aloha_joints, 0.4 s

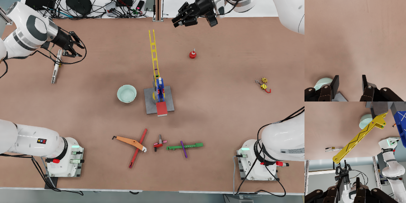R joints -13 25 42 -94 53 113 83, 547 -73 405, -27 86 -43, -96 -25 10, 28. L joints -8 -6 6 -136 -32 132 -56, 510 438 238, 12 -40 -91, 96 -20 21, 46. Camera -124 9 1060, 38 3 -93, 2 -100 -3
[-0.141, -0.101, 0.100, -2.368, -0.554, 2.312, -0.984, 0.52, -0.229, 0.439, 0.730, -1.635, 0.925, 1.972, 1.445, 0.31]

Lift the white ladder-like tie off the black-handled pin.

[-0.059, 0.000, 0.190, -2.365, -0.307, 2.472, -0.322, 0.45, -0.251, 0.372, 0.724, -1.410, 0.755, 1.843, 1.245, 0.31]
